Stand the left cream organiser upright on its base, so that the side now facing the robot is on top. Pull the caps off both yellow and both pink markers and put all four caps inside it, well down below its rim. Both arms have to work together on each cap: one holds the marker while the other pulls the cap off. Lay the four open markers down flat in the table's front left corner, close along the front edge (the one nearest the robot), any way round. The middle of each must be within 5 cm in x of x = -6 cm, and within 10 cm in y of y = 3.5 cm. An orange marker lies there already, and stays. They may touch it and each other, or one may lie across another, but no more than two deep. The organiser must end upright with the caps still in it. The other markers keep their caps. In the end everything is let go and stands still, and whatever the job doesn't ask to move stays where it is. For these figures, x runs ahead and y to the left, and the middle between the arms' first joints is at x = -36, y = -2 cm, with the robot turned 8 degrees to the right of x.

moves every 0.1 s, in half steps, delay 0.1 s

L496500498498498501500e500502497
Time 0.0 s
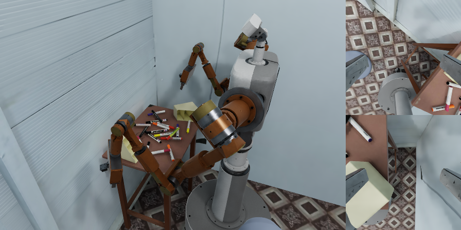C534 R520693634474596509538502593084e585693619 L436694427478597511474483595084e498694416

L481500490492492509500e501504483
L463502484486486517500e505508469
L451502479479482525500e508510457
L442498478474482535500e512512446
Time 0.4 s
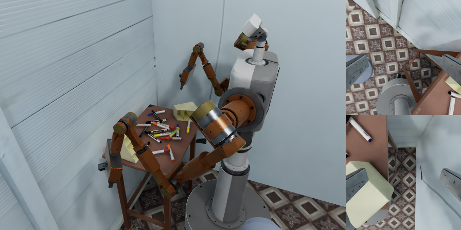C534 R520693634474596509538502593084e585693619 L429695426466594500469489594084e500695412

L437494485472484542500e515512437
L439490499472488547500e519512432
L446486517473498554500e525510427
L460486539475508558500e531510422
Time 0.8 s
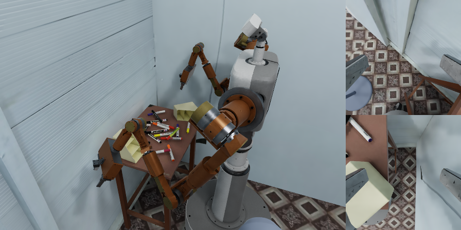C534 R520693634474596509538502593084e585693619 L416692427436574479464495593084e504698398

L482492565480520556500e531506422
L509504592483532554500e535502421
L540520613486542546500e535500423
L570536624490548537500e534496429
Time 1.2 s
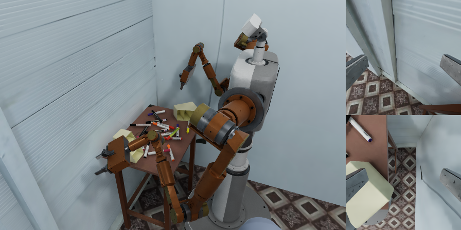C534 R520693634474596509538502593084e585693619 L418692448409540491488496599084e511699383

L597550625495552531500e535494433
L618562615497554521500e535494439
L627566597498550510500e531492447
L617560574498542504500e525492458
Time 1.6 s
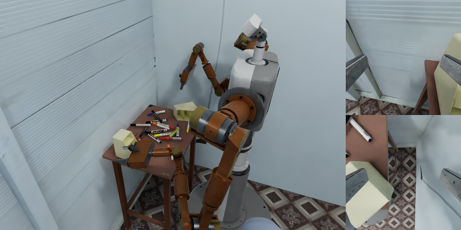C534 R520693634474596509538502593084e585693619 L442704474407524527528499596084e518698371

L594548549500532503500e517494467
L558530525498518501500e509496479
L521512506498506501500e502498490
hold
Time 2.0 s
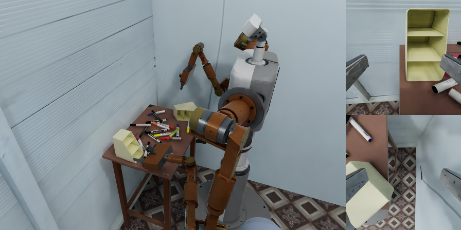C534 R520693634474596509538502593084e585693619 L457711481412523541542500591084e521697367

L497502497
L497502497
L497500497
hold
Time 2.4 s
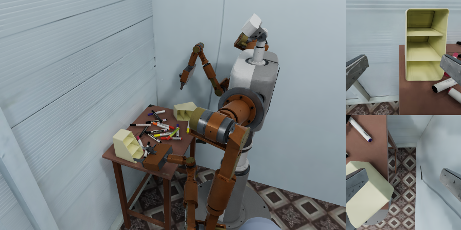C534 R520693634474596509538502593084e585693619 L456711481412523541542500591084e521697366

hold
hold
L490504506502500499460
L479508512502500499460
L481506511500500500469
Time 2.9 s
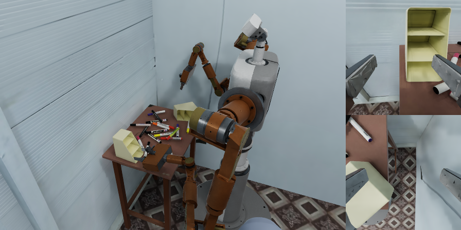C534 R520693634474596509538502593084e585693619 L454712482412523541542500591048e520697367

L482504513500500500484
L479506515500500500494
L482506513
L481506511
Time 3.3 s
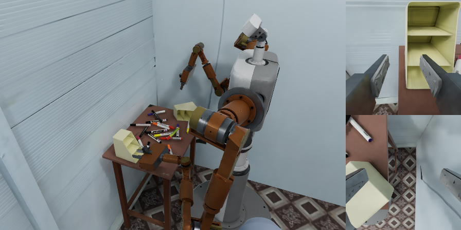C534 R520693634474596509538502593084e585693619 L450713484412523541542500591034e517697370

L478506514
L481504511
L481504511
L478506514
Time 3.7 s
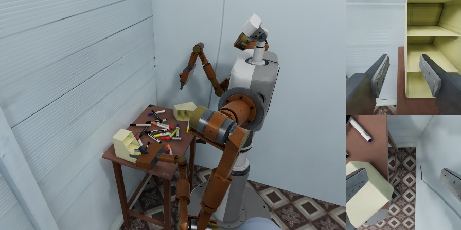C534 R520693634474596509538502593084e585693619 L446715487412523541542500591034e514697372

L479506512
L479504510
L478504511
L479504510
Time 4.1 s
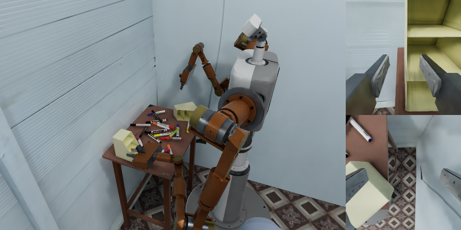C534 R520693634474596509538502593084e585693619 L441716489412523541542500591034e511697375

L479504510
L476506512
L481504511
L485502507
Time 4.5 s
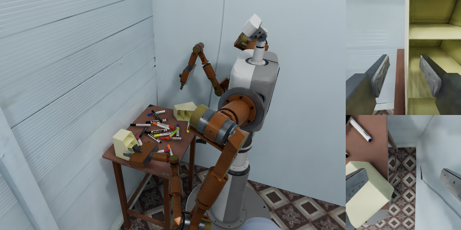C534 R520693634474596509538502593084e585693619 L436717491412523541542500591034e508697377

L485504507
L491502505500500500467
L496500501500500500467
L500500500500500500488
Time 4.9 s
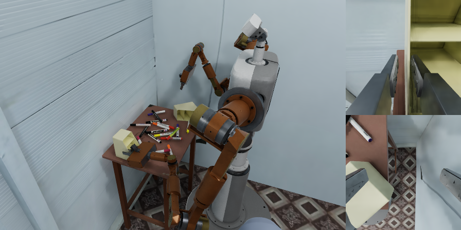C534 R520693634474596509538502593084e585693619 L435718492412523541542500591001e507697378

hold
hold
hold
L500480500
L502460499499500498499
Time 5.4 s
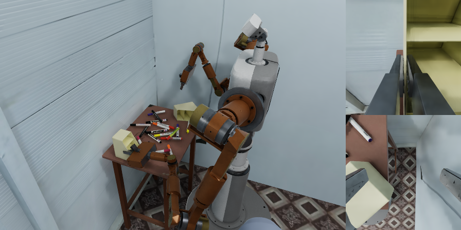C534 R520693634474596509538502593084e585693619 L435717492412523541542501591002e507697378

L499470498494500484499
L494482500488500471499
L493484501489498468499
L493484504490498469499
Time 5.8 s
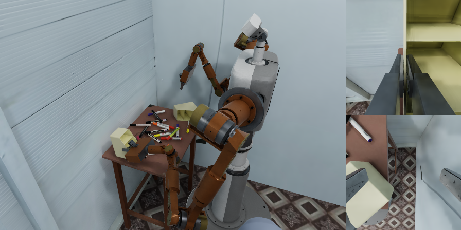C534 R520693634474596509538502593084e585693619 L434712492417542538542501591002e504697382

L490484503488500471499
L490482503487500469499
L491480502487498469499
L493480504488498471499
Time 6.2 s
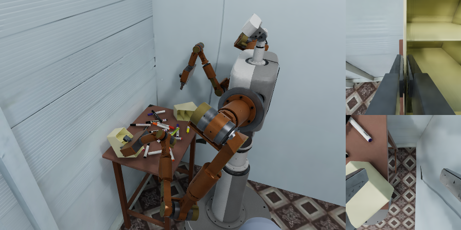C534 R520693634474596509538502593084e585693619 L432709491430564531541501591002e497695391

L491482505490500469499
L491482505489500468499
L494486502493500482499
L498492504
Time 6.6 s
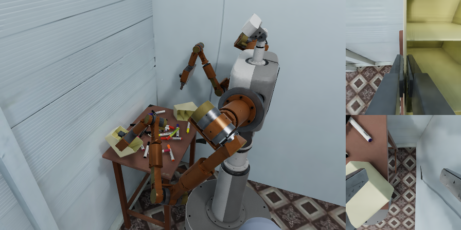C534 R520693634474596509538502593084e585693619 L430705492443578526541499591002e489692401

hold
hold
hold
hold
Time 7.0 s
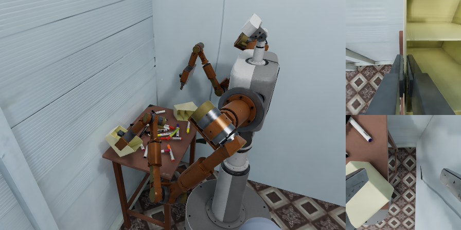C534 R520693634474596509538502593084e585693619 L430706492444579526541499591002e487690404

L496502501494500487499
L493506501488498473499
L491500505487498469499
L493500504487500469499
L493500504487500469499e448460541
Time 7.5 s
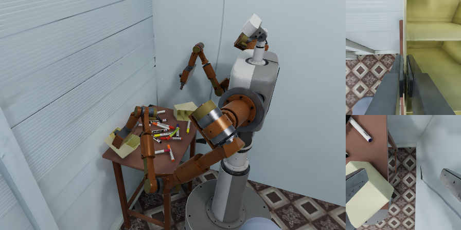C534 R520693634474596509538502593084e585693619 L429707492462591517540499592002e481685412

L491502502487498469499e449456538
L490504503487500469499
L491504502487500469499
L491506502484498469499
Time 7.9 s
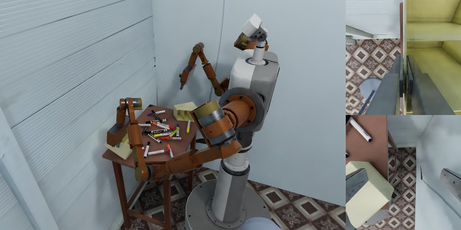C534 R520693634474596509538502593084e585693619 L428708492486599507539499592002e472676421

L493508504486500468499
L494510502487500469499
L494510502487498469499
L494512502488500473499e466446531
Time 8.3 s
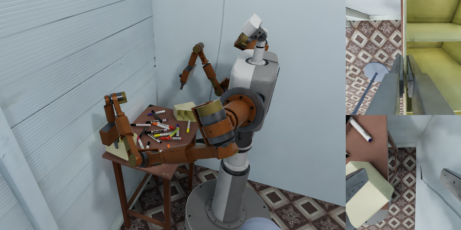C534 R520693634474596509538502593084e585693619 L426711492510599496538500592002e465667430

L494510502491500476499e469448529
L494512500494500487499
L498512501
L501514502
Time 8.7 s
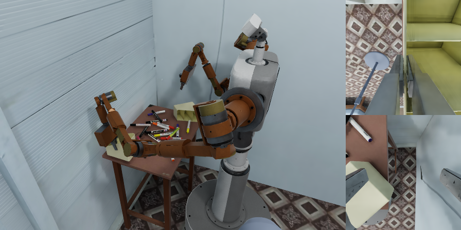C534 R520693634474596509538502593084e585693619 L426714492521597491538500592002e462660434

L500514500
L500508500
hold
L502500499500500500523
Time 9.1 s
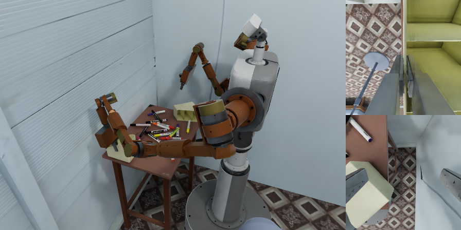C534 R520693634474596509538502593084e585693619 L426716492521597491538500593002e462661434

L502500499500500500523
L500500500500500500508
hold
hold
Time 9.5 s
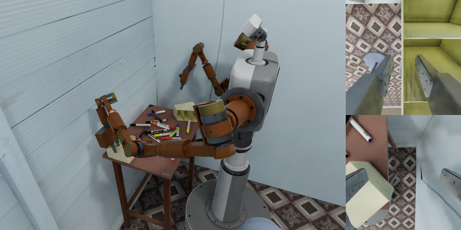C534 R520693634474596509538502593084e585693619 L426716492521597491538500592024e462660434

hold
L496480501
L491458505
L488446507504500507505
L485440507507500518505
L487448503508500519500e488502473
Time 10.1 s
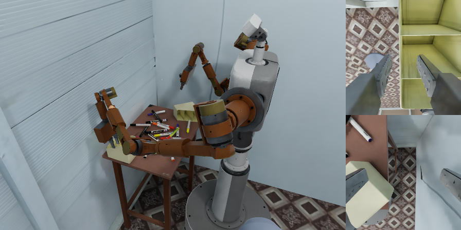C534 R520693634474596509538502593084e585693619 L424705494515599494539500592028e460659434

L490458503507500518500e488502473
L493480501503500510500
L499496498
hold
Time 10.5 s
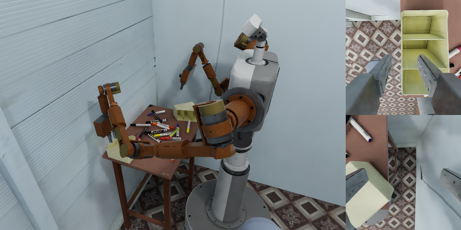C534 R520693634474596509538502593084e585693619 L422699494507600497539500592028e459659430

hold
hold
R500502497500502500500e500500497
R500506487497508500500e498504488
R499512477493516498500e493506477
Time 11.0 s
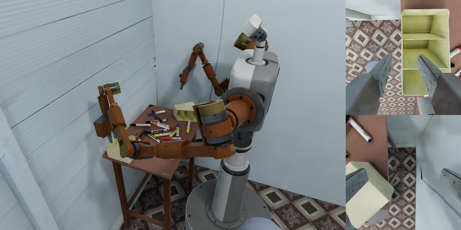C534 R520693633474596509541503591084e584693617 L422699494507600497539500592028e459659430

R499520464492522496500e492510465
R500524453490528495500e491512455
R501526442489534493500e489512447
R500526435489538493500e490512438
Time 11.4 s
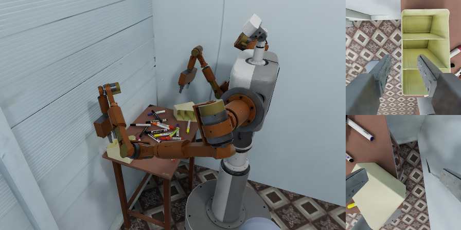C534 R520698624480598507560507580084e583695609 L422699494507600497539500592028e459659430

R502526428488542492500e490510432
R505524422488544492500e491508427
R506520417489544493500e492506423
R506516414489546493500e493504420
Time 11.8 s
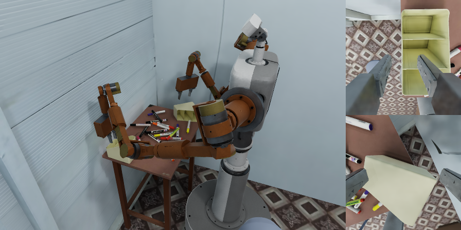C534 R521704608487599504584509554084e581697594 L422699494507600497539500592028e459659430

R509512414491546492500e493500420
R510508416492546491500e495498423
R510504419494544492500e496494424
R511502423495542494500e500494429
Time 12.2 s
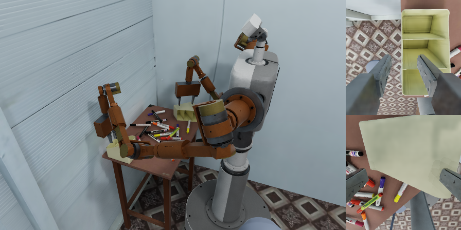C534 R523706590494600501598505520084e580697577 L422699494507600497539500592028e459659430

R512498427496538493500e503492435
R511496436498534494500e501490442
R510494447497528497500e503490451
R511494457497522497500e502492459
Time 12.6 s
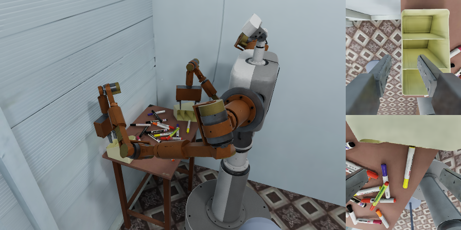C534 R525705576499600500600501493084e580695565 L422699494507600497539500592028e459659430

R507496468499518496500e501492470
R503496482500510497500e499496483
R500498494e500498494
hold
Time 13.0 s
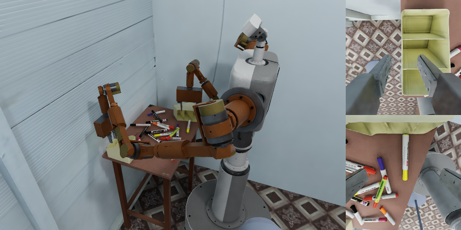C534 R527704572501600500599499484084e581694560 L422699494507600497539500592029e459659430

hold
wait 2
R500512497500500500460
R502524496500500500460
R502522496500500500471e519514529
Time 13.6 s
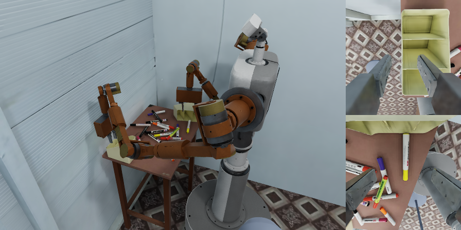C534 R526706571500600500599500484048e582695561 L422699494507600497539500592029e459659430

R502522496500500500486e516516541
R502526499500498500495
R502522499
R503522497e516512531
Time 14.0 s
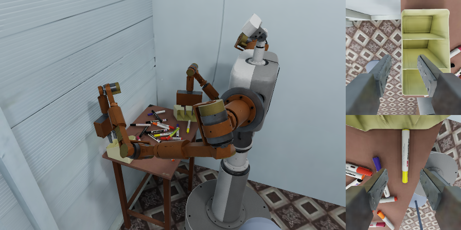C534 R527711570500600500599500485036e586697565 L422699494507600497539500592029e459659430

R502526496e518514543
R500524500
R502522499
R502526496e516510531
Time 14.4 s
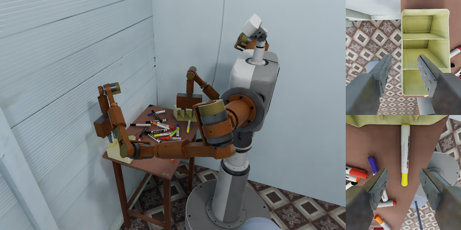C534 R527716570500600500599500485035e589699570 L422699494507600497539500592029e459659430

R502522496e513510544
R502522499
R502526499
R502522499e513506531
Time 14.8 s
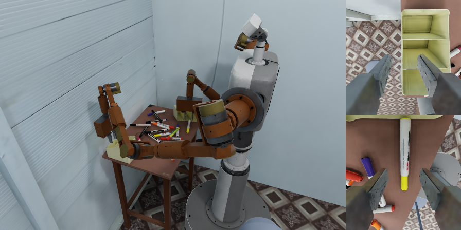C534 R527721569500600499599500485035e592700575 L422699494507600497539500592029e459659430

R502522496e509506539
R502526499
R502524499
R502524499
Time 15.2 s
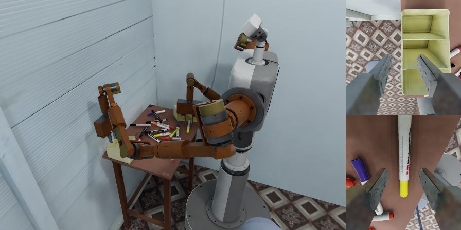C534 R527726568500600500599500485035e595701580 L422699494507600497539500592029e459659430

R500526497e510504531
R502520499e507504539
R500520503
R500524503
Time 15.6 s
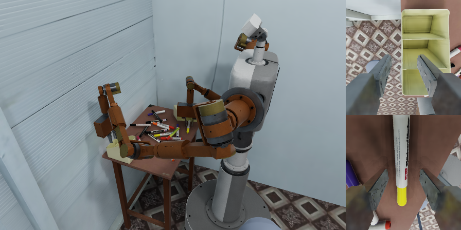C534 R527731567500600499599500485035e597702583 L422699494507600497539500592029e459659430

R500516500
R500512500e504502523
R500514500e503502529
R501508502501500502465
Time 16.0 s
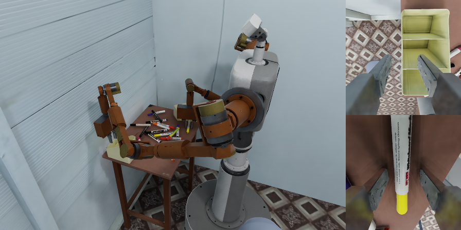C534 R528735567501600499599499485035e599702585 L422699494507600497539500592029e459659430

R500502500501502502465
R500500500500502500486
R500500500500500500486
R500500500500500500486
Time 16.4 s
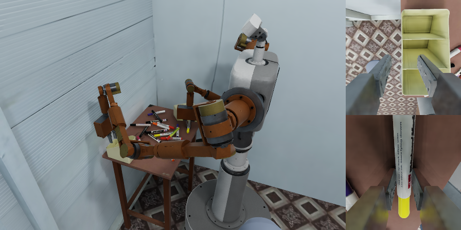C534 R527735567500600500599500484015e598702586 L422699494507600497539500592029e459659430

R500486497
R499472493
R497460487
R496452480e460494502
R495456481e460492508
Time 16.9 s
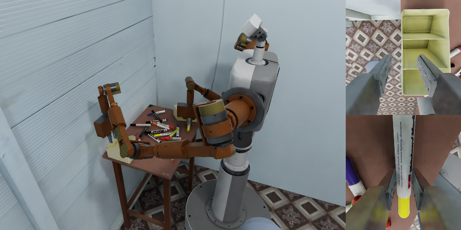C534 R527727565500600500599500483015e594702586 L422699494507600497539500592029e459659430

R494462484
R498480491
R499496498
hold
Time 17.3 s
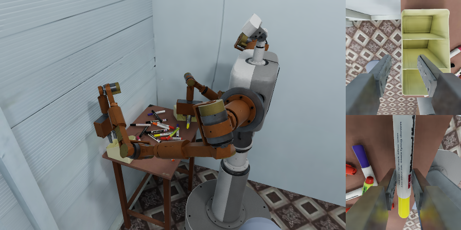C534 R526722563500600500599500484015e588700586 L422699494507600497539500592029e459659430

hold
R488486495496498501490 L512490508505506503500
R475472489492496499490 L521478516512514508500
R462458485489496499490 L535468523517522511500
R452448483486496502490 L544460528520526514500
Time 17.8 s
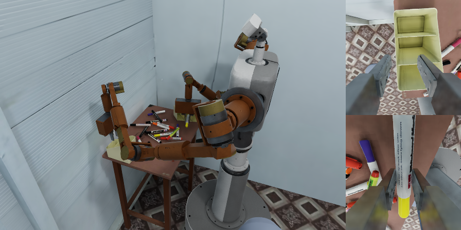C534 R522717561500600495599499485015e582699585 L427695498501600505547495588029e460662428

R449446480484496503490e433476507 L544460528520526514500
R451446479486496502490e431474511 L544460531522528513500
R450444482486494502490 L544460531523528515500
R449444483486496502490 L546460529521526516500
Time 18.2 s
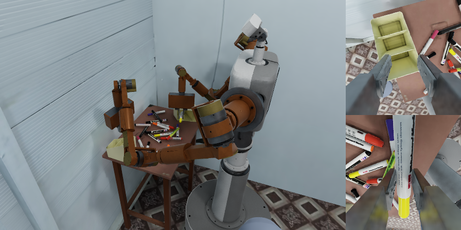C534 R511706557499599483599499489015e569693584 L436686504493597522566488574029e463666425

R449446480486496502490 L544458528520526514500
R449446480486494502490 L546458529522526513500
R450444482486496502490e442464509 L546458529522526513500
R450444482486496502490e443462514 L546458529520528514500e499504483
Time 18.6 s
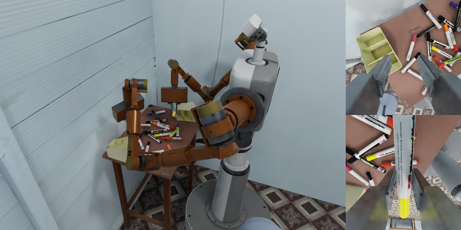C534 R501694552500596472600498493015e556686583 L446676510489591540580485558029e465669423

R450446482486494502490 L546458529521528516500e497504484
R450444482484496500490 L544458528521526516500
R450444482484496500490 L546458529522526513500
R451444479484496503490e452458509 L546458529522528513500
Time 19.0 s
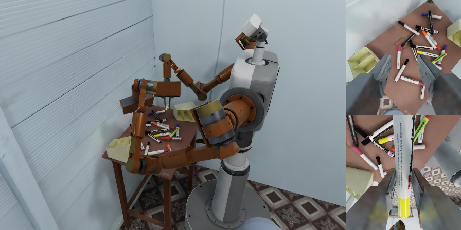C534 R490682549501592462600497496015e545678584 L456667517489582557592487537029e466671421

R451444479484496503490e455458512 L546458529523528515500
R450446482486494502490 L546458529523526515500
R450444482486494502490 L546458529520526514500
R450444482486496502490 L546456529520526514500
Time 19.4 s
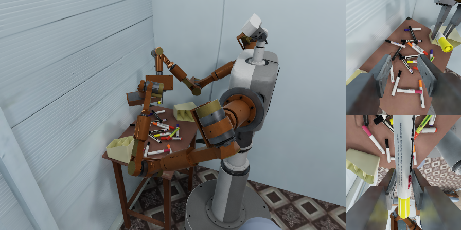C534 R480671544501587451600498500015e536669584 L466657524493570571599494515029e467673420

R459454485487496500490 L539464525517522511500
R468464487490496501490 L531472518513518510500
R484480493e488484513 L515486508507508505500
R496494498e496496514 L504498502
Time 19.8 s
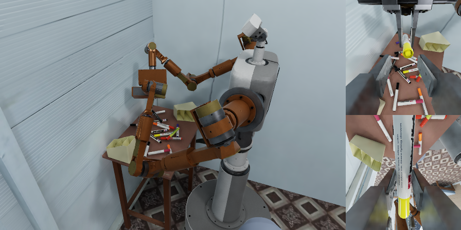C534 R473663541502583445600500503015e531662584 L473651528499562579600500501029e467673420

hold
hold
hold
L500510506
L500520513
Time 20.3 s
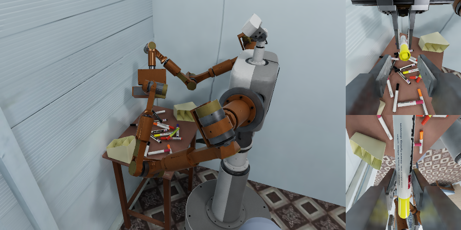C534 R473663541502583445600500503015e530662584 L473652528498562579600500502029e468674420

L502518514
L502516514
L500514516
L500512516
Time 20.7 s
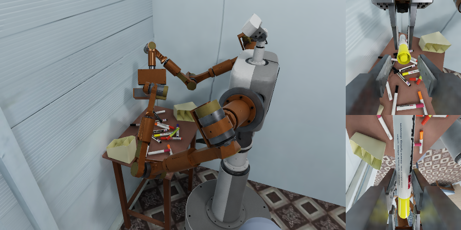C534 R473663541502583445600500503015e530662584 L473655531499562579600500502029e470675420

L500510516
L500510516e495496497
L501506510500500500472e492494494
L498502501500500500472
